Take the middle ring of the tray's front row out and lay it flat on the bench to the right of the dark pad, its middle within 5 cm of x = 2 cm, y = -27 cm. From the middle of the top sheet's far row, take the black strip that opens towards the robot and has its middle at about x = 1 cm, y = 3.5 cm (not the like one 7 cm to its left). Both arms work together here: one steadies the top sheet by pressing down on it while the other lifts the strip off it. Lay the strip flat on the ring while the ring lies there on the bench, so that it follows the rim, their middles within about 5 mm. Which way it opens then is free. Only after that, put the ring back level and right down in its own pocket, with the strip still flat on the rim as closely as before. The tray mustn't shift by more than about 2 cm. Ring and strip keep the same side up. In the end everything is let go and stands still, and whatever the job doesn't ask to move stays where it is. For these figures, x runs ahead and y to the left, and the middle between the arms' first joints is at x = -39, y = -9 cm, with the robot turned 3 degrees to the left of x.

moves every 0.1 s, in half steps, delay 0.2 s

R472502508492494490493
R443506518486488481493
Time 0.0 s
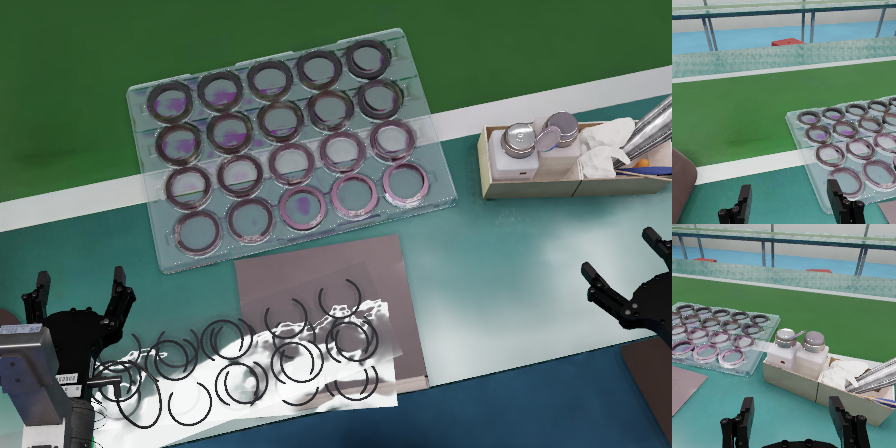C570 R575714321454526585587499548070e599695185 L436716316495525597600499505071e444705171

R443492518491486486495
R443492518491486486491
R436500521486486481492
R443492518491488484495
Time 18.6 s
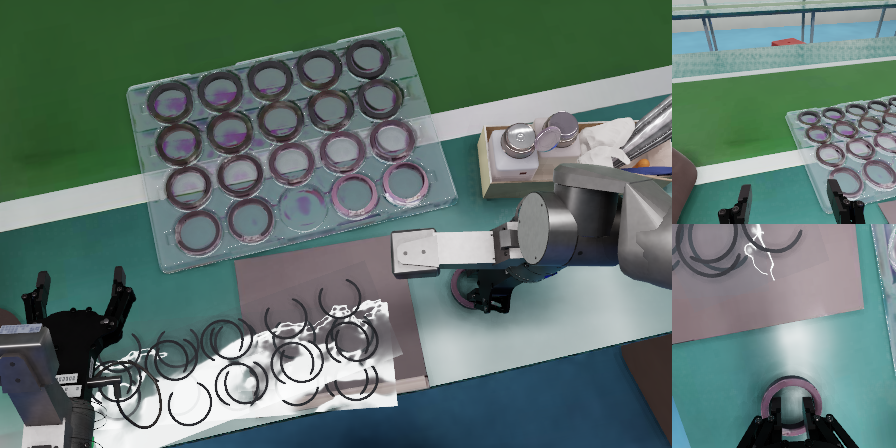C570 R543749321481598506501494600016e613639283 L436716316495525597600499505071e444705171

hold
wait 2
R500488498
R500476498
R496462501 L510520480490502500483
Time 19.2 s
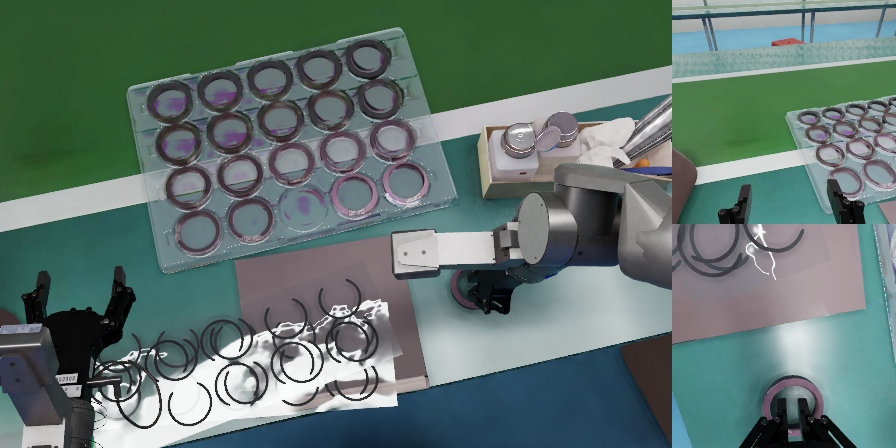C570 R543749320482598506501494600010e614639283 L436716316495525597600499505071e444705170

R492458500 L519542459480502500483
R489466502 L516536463482502500489
R464482496500500498500 L518534465484502501481
R440490493499502496500 L521538461482502500483
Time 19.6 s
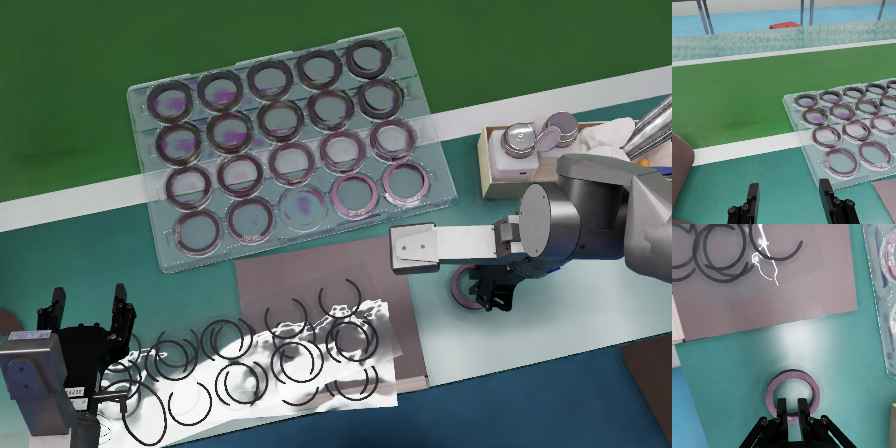C570 R542743320482598505501495600010e614637283 L438721311496534594600499505056e444704168

R432494492499500496500 L521538461482504500490
R434498492499500496500 L518534463484504501481
R428500491499500496500e443524529 L519536461482502500482
R425500488499500496500e439524528 L521538461482502500489
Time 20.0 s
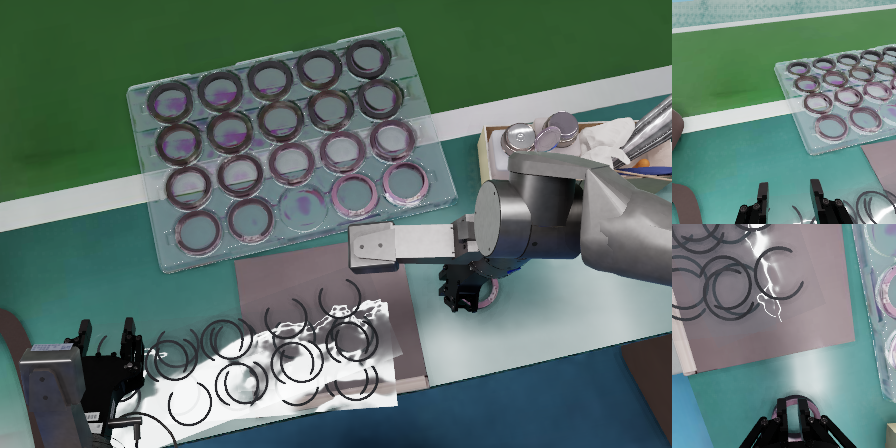C570 R532741318485599505502496600010e606637287 L441728304497545589600500503036e444702164

R425502488497502495500 L520536463482502500484
R424502490499500496500 L518538463480502500486
R424500490499500496500 L518536465482502500492
R425500488497502495500 L516532475488502499493
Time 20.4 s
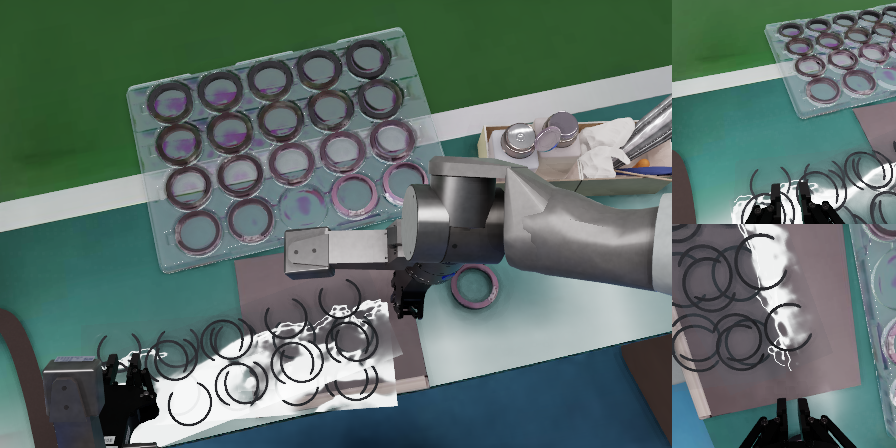C570 R517741316489599503504497600010e594641292 L444736296498557582600500502012e444701161

R424500490499502496500 L512530482492502500494
R426500490499500496500e414492508 L508532483494502501500
R425500488497500495500e409484505 L504530489
R427496499502500492500 L503526495
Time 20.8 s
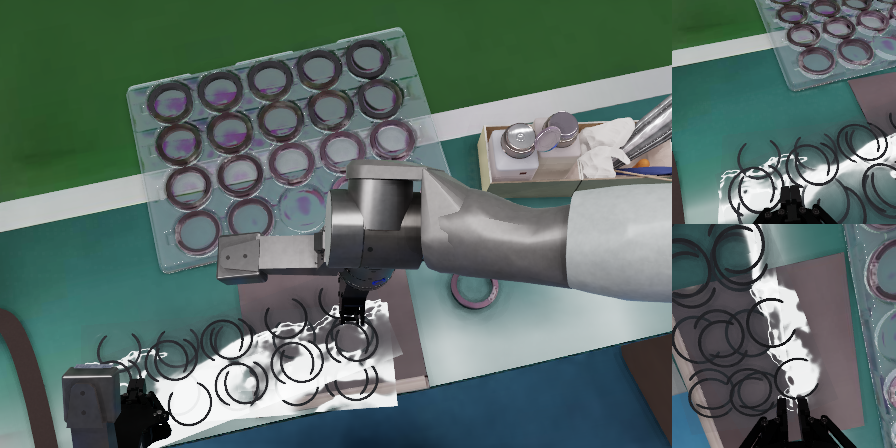C570 R503741314493600501505499600010e579644295 L447742291499563577600500501000e445700160

R429498497501502494500 L502522498
R426502490499502496500 L502520498
R433504490499502496500e415492484 L500514498
R443502490499502496500e422486481 L502510500
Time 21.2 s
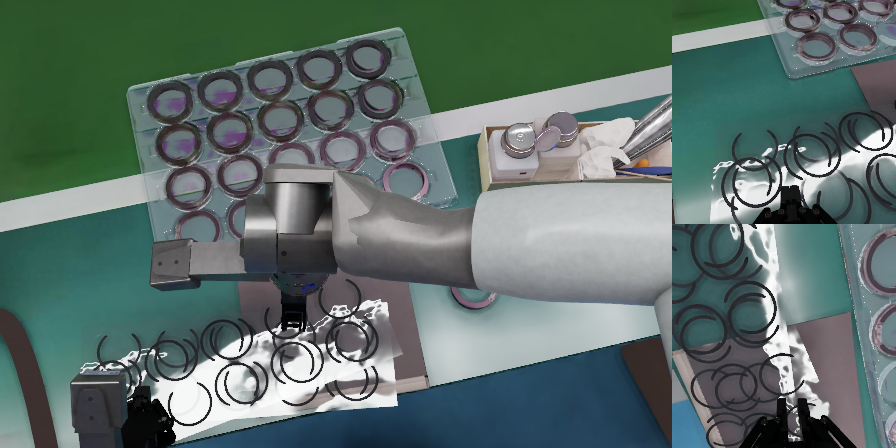C570 R488741312497600501506499600010e562643295 L447747290499564577600500501000e445699159

R461498502 L502508500
R467502503 L502508500
R473506500 L502506500
R478510497 L502506498
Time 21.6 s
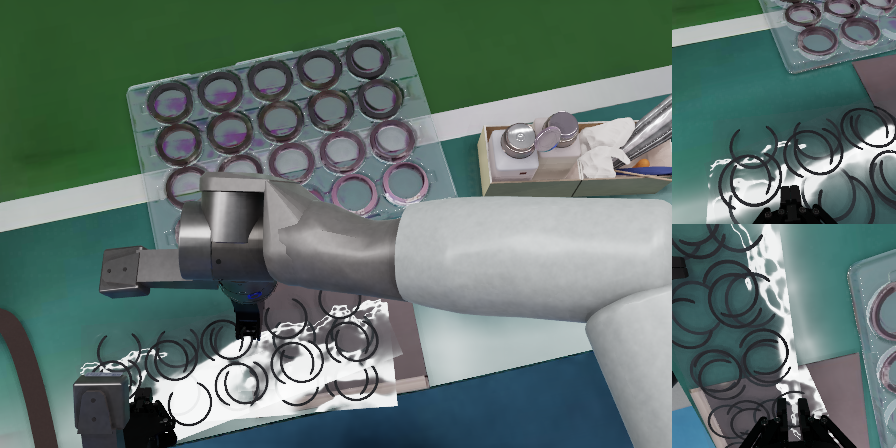C570 R478741310499600500507500600010e549642292 L447749290500564577600500501000e445700159

R482508496 L502506498
R484506497e476494489 L502506498
R484506499e476494489 L502506498
R487502505 L500506498
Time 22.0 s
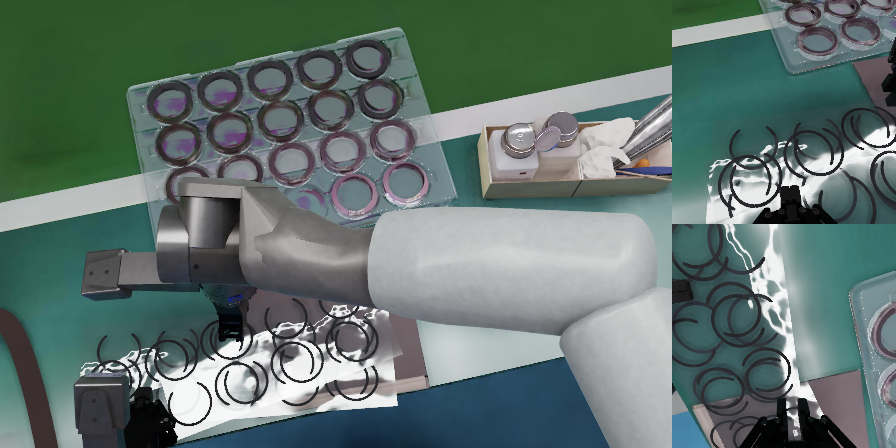C570 R474743310499600499508501600010e544643290 L447749291499564577600500501000e445700159

R485502503 L500506498
R490504500 L502506498
R493504494 L502506498
L501506496
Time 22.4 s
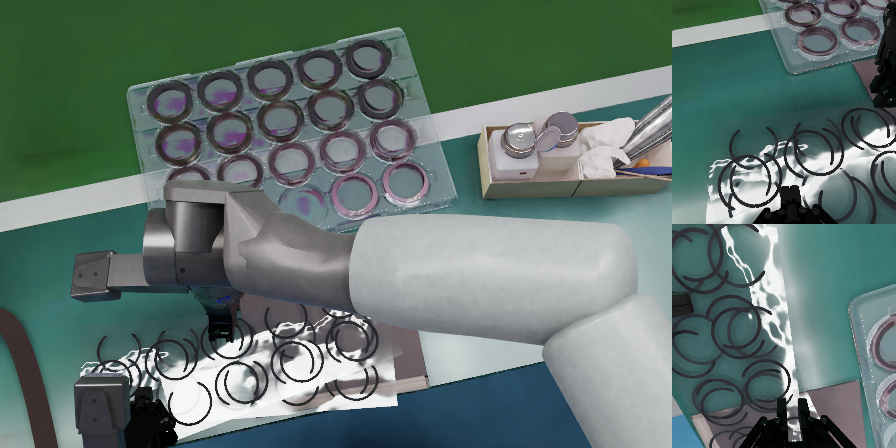C570 R471743310500600501507499600010e541644288 L447749291499564577600500501000e445700159

L501506496
L501506496
L501506496
L501506496
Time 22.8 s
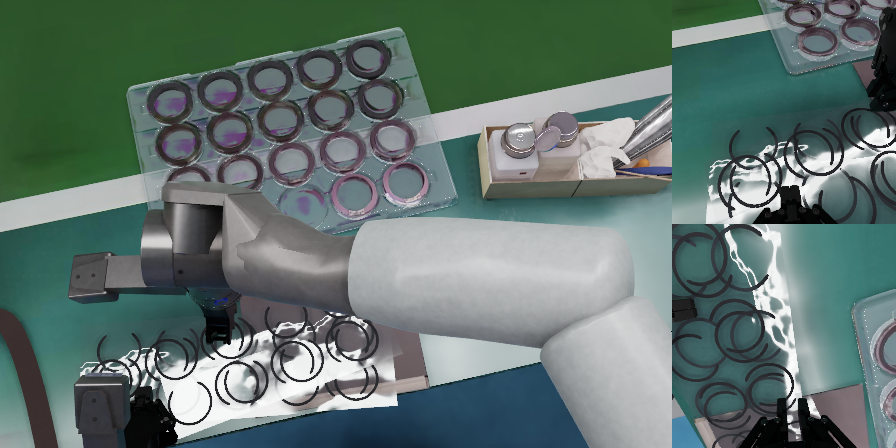C570 R471744310499600500507500600010e541645288 L447749291500564577600500500000e445700159

L501506496
L501506496
R498506500 L500506498
R496512501 L500506498
R495512497 L500506498
R495512497 L500506498
R494512499 L500504498
R495510497 L500504498
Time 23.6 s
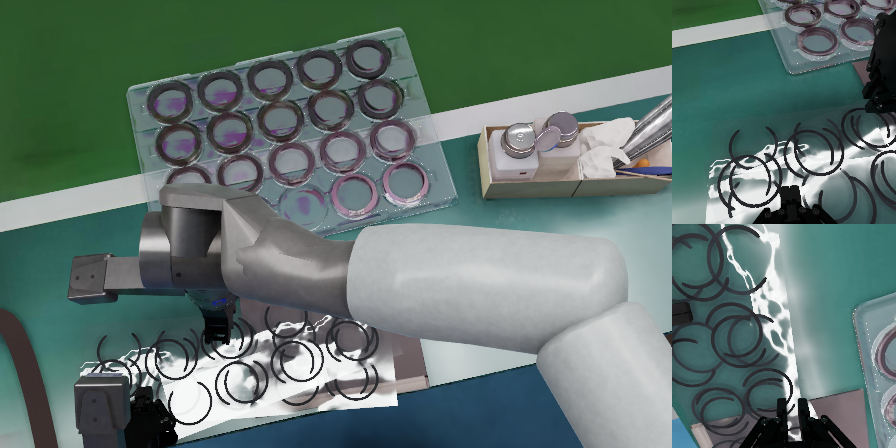C570 R470745310500600501507499600010e541649288 L447749291500564577600500500000e445700159

R493512494 L501506496
R494514499 L501506496
R495512495 L500504498
R497508495 L500506498
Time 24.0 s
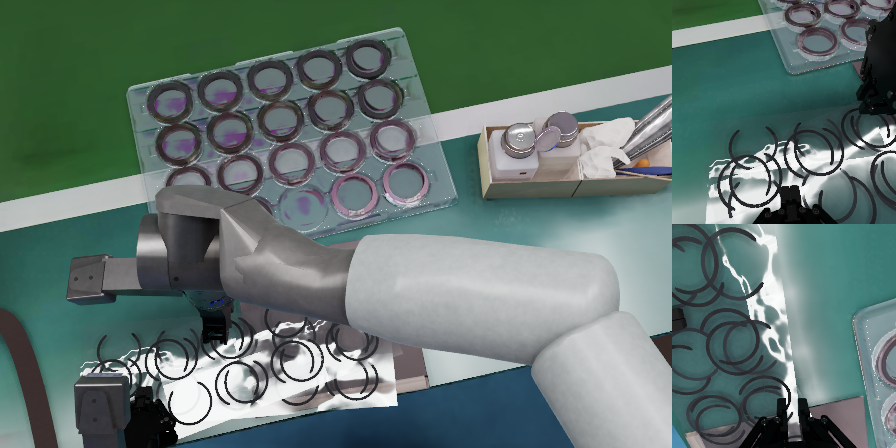C570 R469747311500600501507499600010e541654287 L447749291500564577600500500000e445700159

R498506498e501520494 L501506496
R498506498 L501506496
R497508495 L500506498
R500506500 L500506498
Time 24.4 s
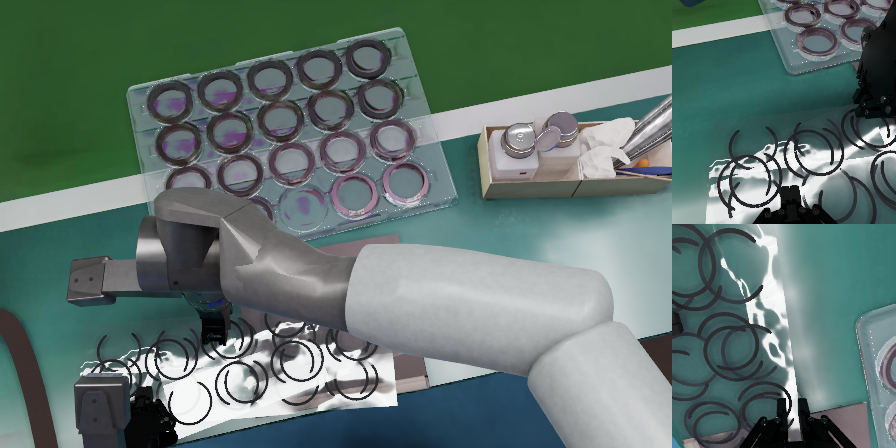C570 R469749311500600501507499600010e541658286 L447749291500564577600500500000e445700159

R500506498 L501506496
R500506498 L501504496
R500506498 L500504498
R500500500 L500506498
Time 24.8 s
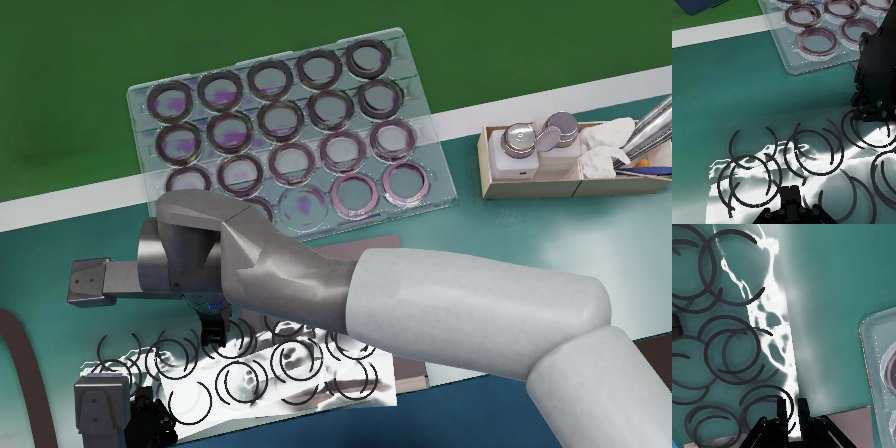C570 R469750310499600500507500600010e541660285 L447749291500564577600500500000e445700159

L501506496
L501506496
L501504496
R500502500500500500491 L501504496
R500504500500500500491 L500506498
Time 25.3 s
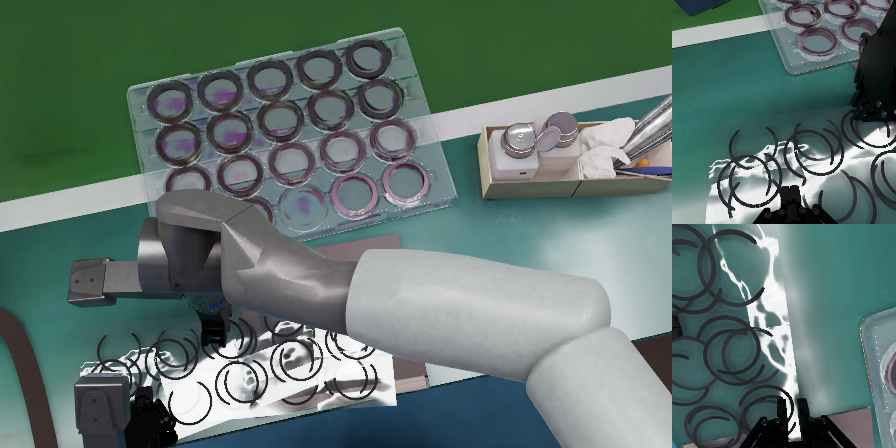C570 R469750310499600500507500600009e541661285 L447749291500564577600500500000e445700159

L500506498
L501506496
L501506496
L501504496
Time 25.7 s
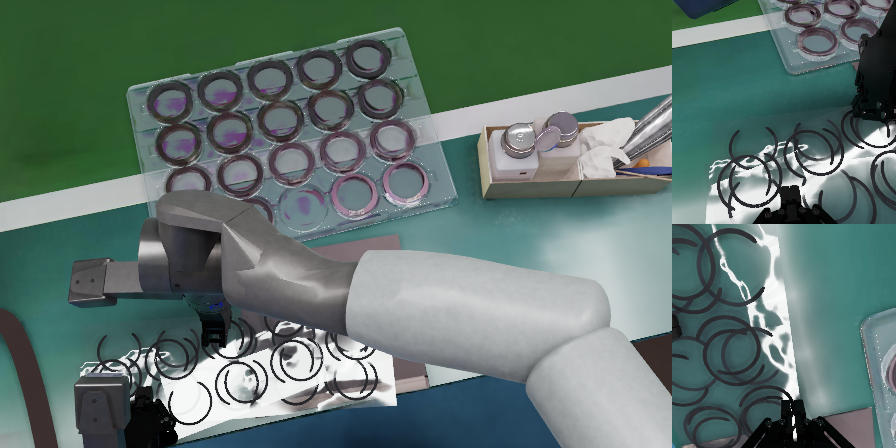C570 R469750310499600500507500600003e541661285 L447749291500564577600500500000e445700159

L501504496
L501506496
L501506496
L501506496
R500488500 L501506496
R500476500 L500506498
R505460505 L500506498
R512450513 L501506496
R540460523 L501504496
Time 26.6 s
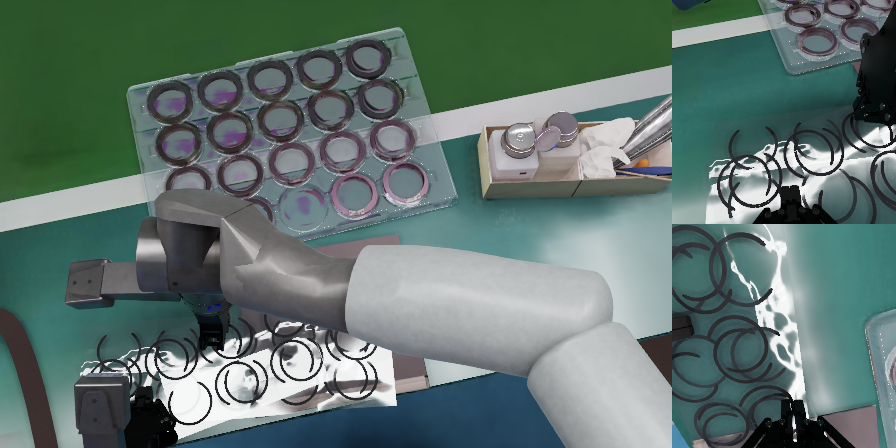C570 R468748309499600498508502600003e542657286 L447749291500564577600500500000e445700159

R566478526504496499498 L501504496
R567490522 L501506496
R565494520 L501506496
R568494519 L501506496
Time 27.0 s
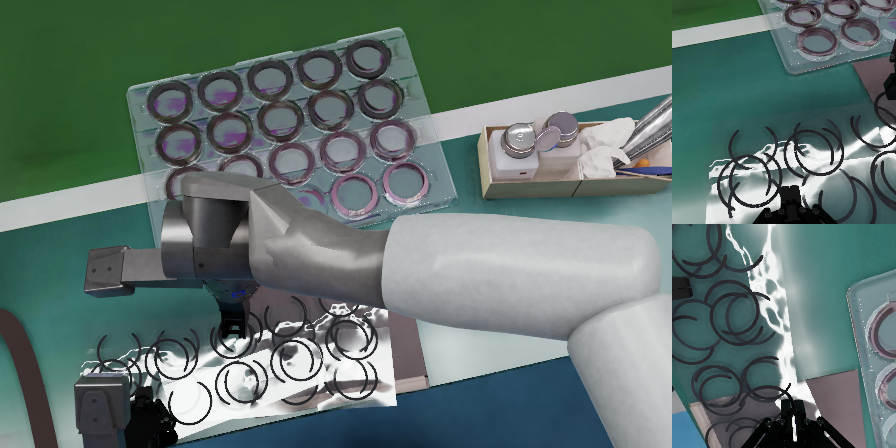C570 R476742311499600500506501600003e549650291 L447749291500564577600500500000e445700159

R575496522502498500498e564466518 L501506496
R550496515e537462510 L501506496
R555494518 L501496496
R564494518500498498498 L501488496
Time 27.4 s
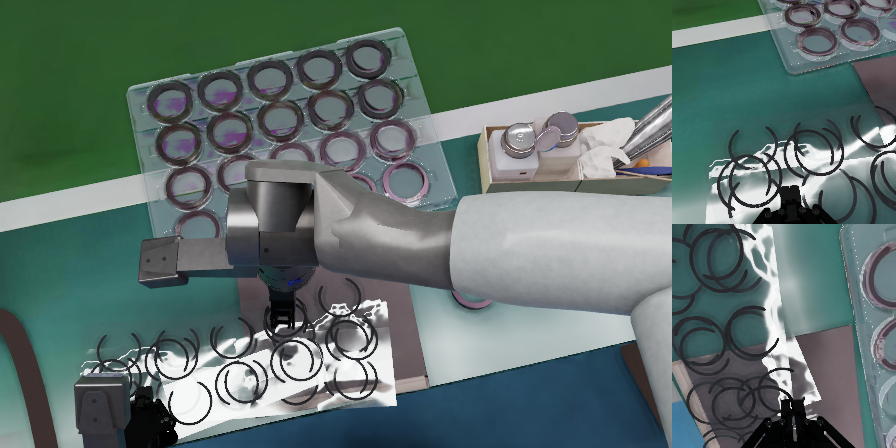C570 R489742314498600499505501600003e561646295 L447749291500564577600500500000e445700159

R577498523 L500480498
R552496515 L500482502
R550496513502498498498e533466501 L494478507502498500514
R563496513e539458500 L491474504502498500507
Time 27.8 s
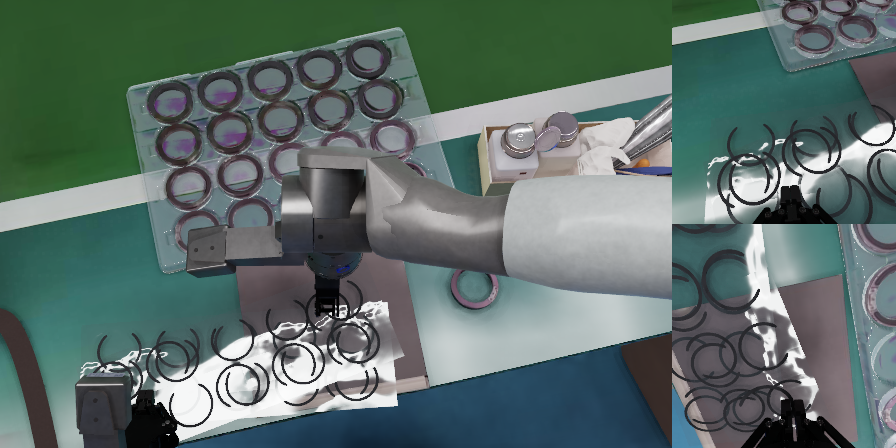C570 R500742317499600499504501600003e570642296 L448748290500565576600500500000e445699159

R581496523502498498498 L490468508504498501505
R554496518 L492476507
R552496513 L491476506502500500520
R563496513500498498498 L484472507502500500520
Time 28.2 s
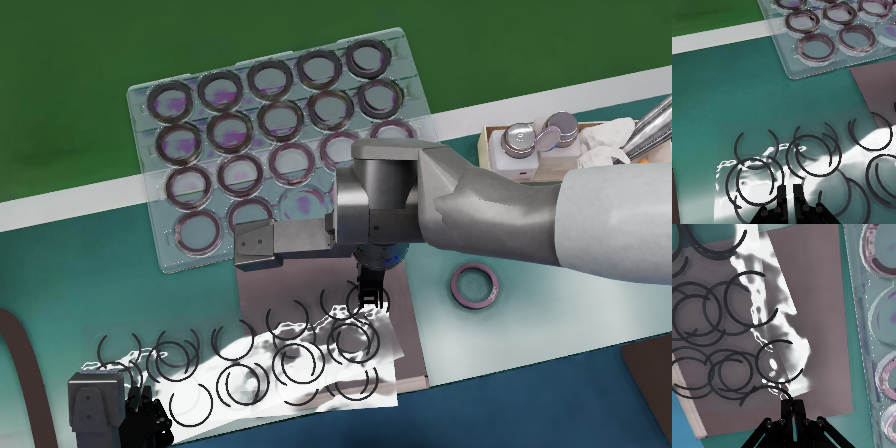C570 R512742319499600500502500600003e578636295 L447745290499565576600500500006e445699159

R578498519e549472490 L481466510504500501513
R550496513 L486474509
R552496513500498500498 L484474509502500500524
R555498512 L484472507502500500523
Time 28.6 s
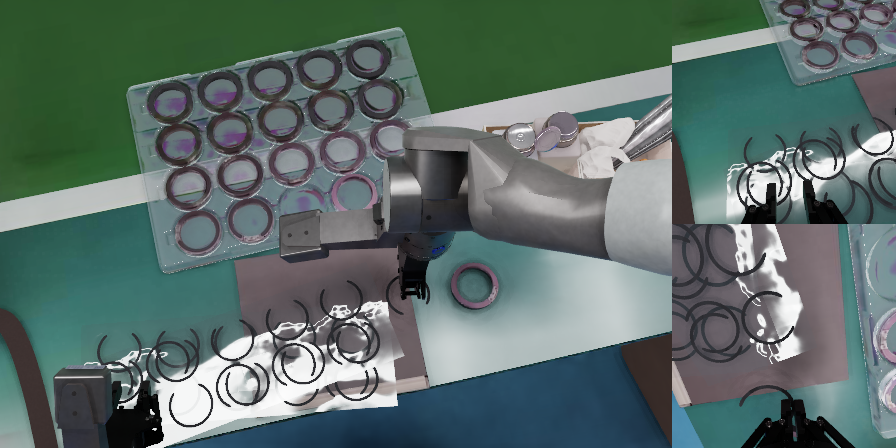C570 R523742322500600500502500600003e586633294 L445741290500565576600500500025e443699159

R562500515 L481468510504498501514
R547498510500500498498 L486474507
R527496506e526508493 L491482506
R520500504e526514493 L491482506502500500524
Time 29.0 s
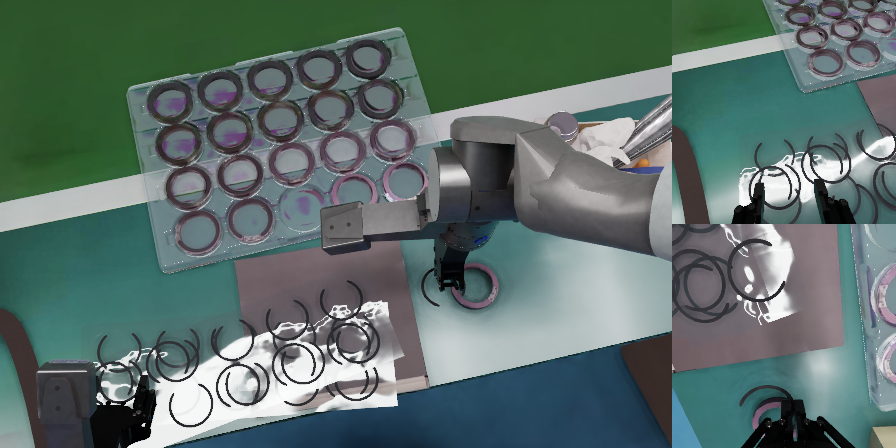C570 R534743324500600500500500600003e592631293 L442737291499565576600500501047e442700160

R520508500 L491480506502500500524
R522510501 L488478508502500500515
R520508500 L491482506e483498504
R518506502 L490482508e483496504
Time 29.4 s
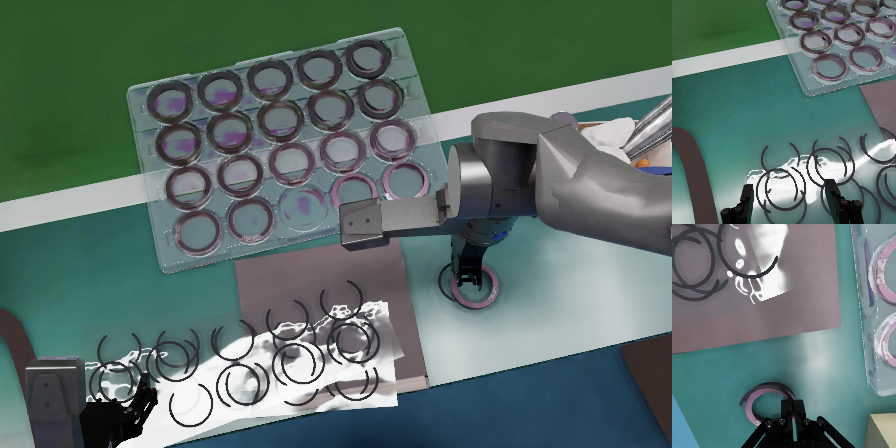C570 R538743325500600500500500600003e596632292 L440735291500565576600500501068e441700161

R516506501 L491482506
R516506501e520514494 L491482506
R518506502e522516492 L491484506
R510504500 L495486505
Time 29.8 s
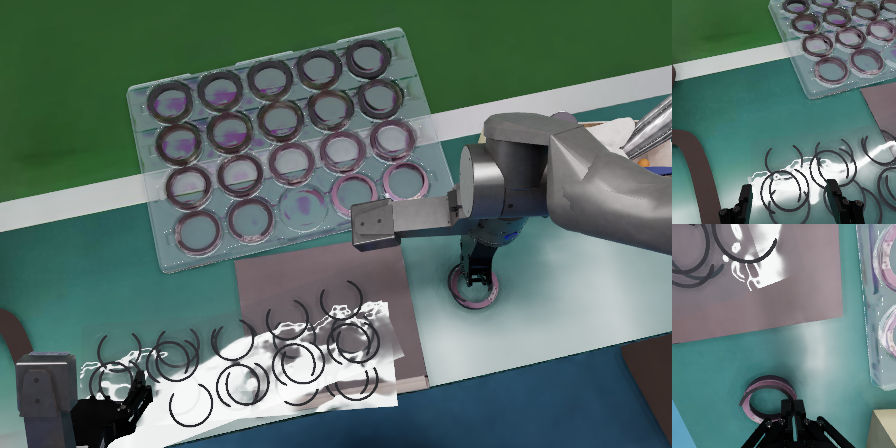C570 R541744326500600500499500600003e598633291 L439733292500565576600500500070e439699162

R504500501 L497490505
L499492504
L499492504
L499492504
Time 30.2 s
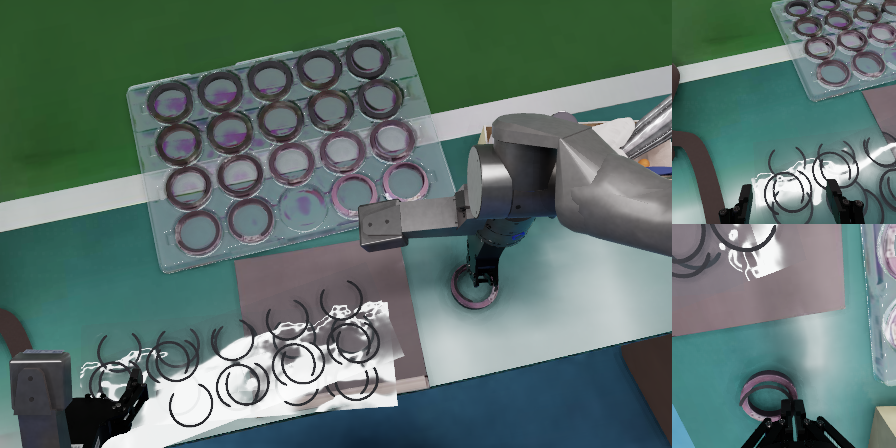C570 R542745326500600500500500600003e600635290 L438732292500565576600500500070e439700162

L499492504
L499492504
L499492504
L498494502
L498496502
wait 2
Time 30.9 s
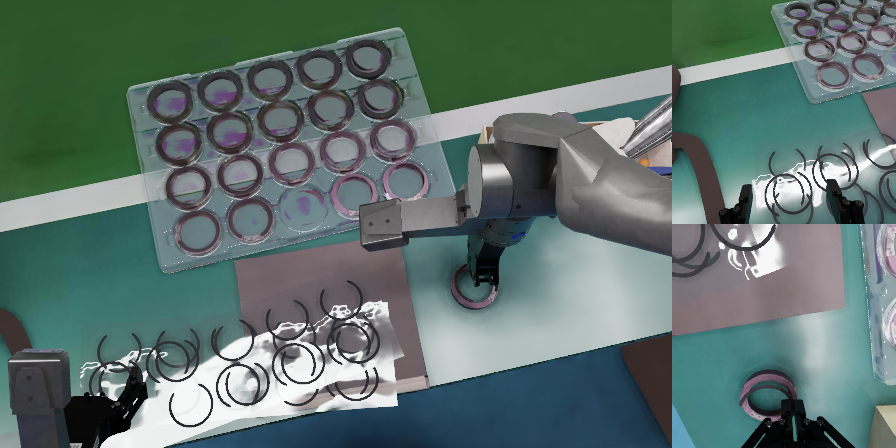C570 R543745326500600500500500600003e600635290 L438732292500565576600500501070e439700162

hold
R500504500
R500510500
R500514498
R498514498
R497510497
R497506497
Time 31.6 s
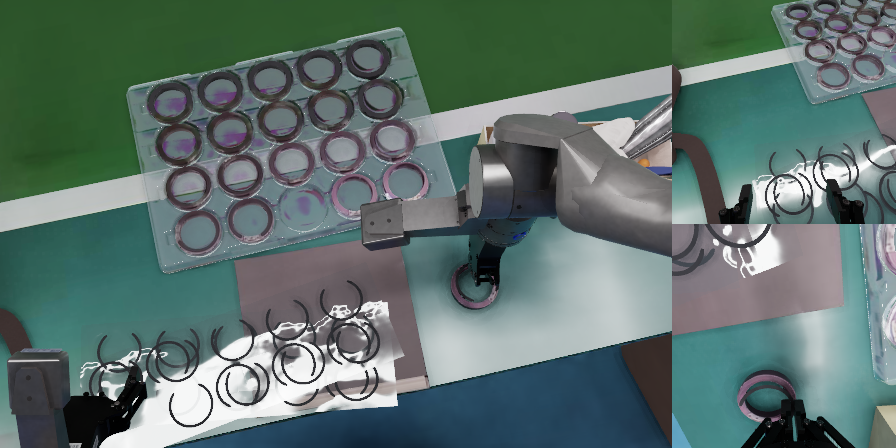C570 R543746326500600500501500600003e600636290 L438731292500565576600500501070e439700162

R497502497
R497502497
R497502497
R497502497
R497502497
R497502497
R497502497
R497502497
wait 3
R500498500500498500514
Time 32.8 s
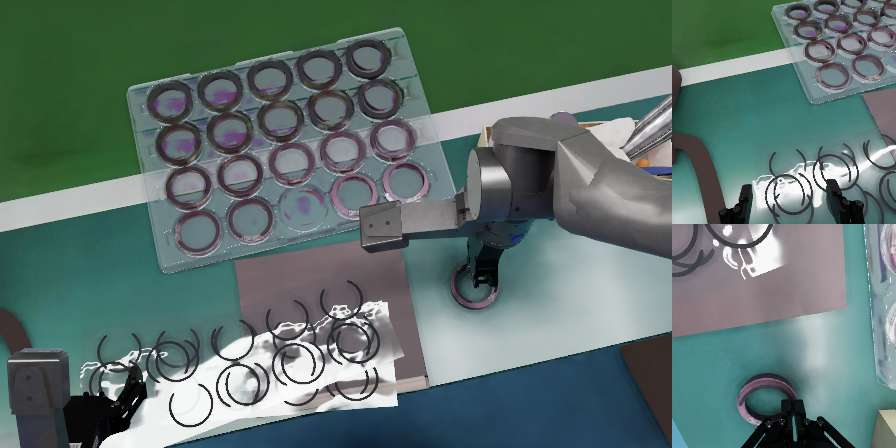C570 R543747326500600500500500600003e599636291 L438731292500565576600500501070e439700162

R500496500500498500508
R502488498500500500505
R502482500
R508480493504502509500
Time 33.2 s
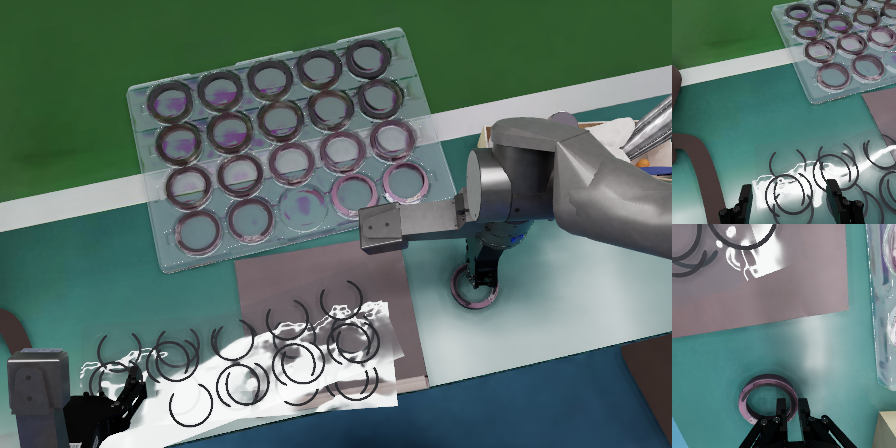C570 R542747326500600500499500600011e600636290 L438731292500565576600500501070e439700162

R512482484506502518500
R512488482504502517500
R509490488505500513500
R508490490505500513500
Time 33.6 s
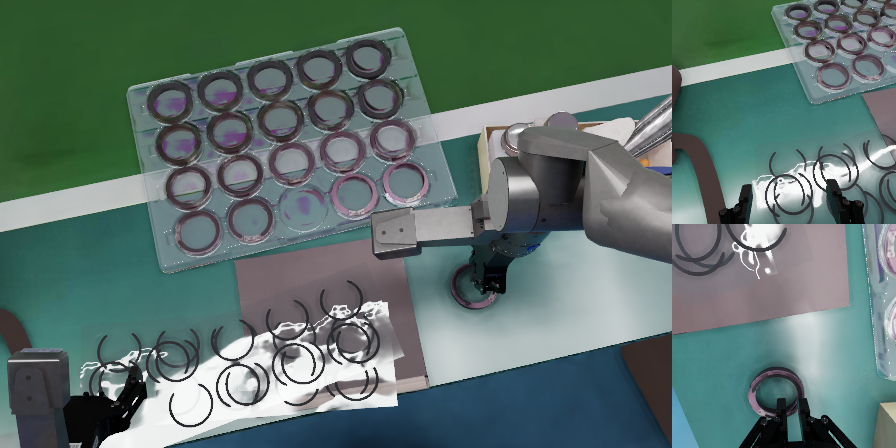C570 R543744323493600502499498600011e607635287 L438731292500565576600500501070e439700162

R508492490503502513500e543512472
R510494490504502511500
R506498491501502506500
R505500497
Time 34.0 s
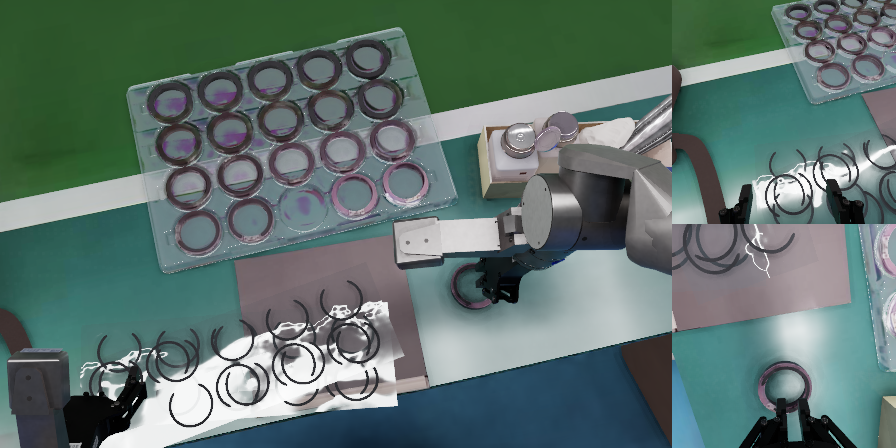C570 R544742321483598506499494600010e614636282 L438731292500565576600500501070e439700162

hold
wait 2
R496510501
R489518502
R487520501
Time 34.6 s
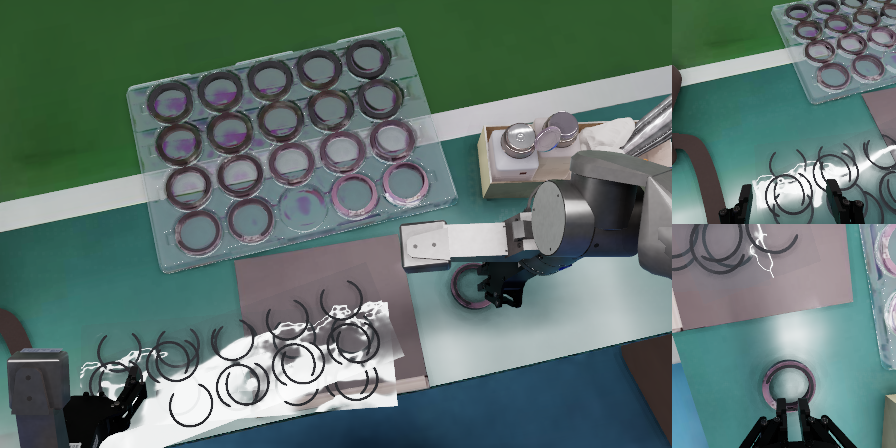C570 R544742320482598506500494600010e616637281 L438731292500565576600500501070e439700162

R492512500
R496510501
R500512502
R500516500
